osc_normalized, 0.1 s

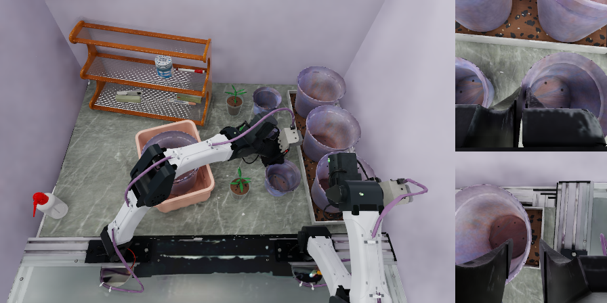R 92 -422 225, 17 -81 -57, -98 -9 -17, 34. L 271 -227 136, 6 -84 -54, -99 -10 4, 5. Camera -179 -3 950, 51 -4 -86, -1 -100 4

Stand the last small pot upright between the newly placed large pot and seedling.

[0.000, 0.000, 0.000, 0.000, 0.000, 0.000, 0.23, 0.000, 0.000, 0.000, 0.000, 0.000, 0.000, 1.00]
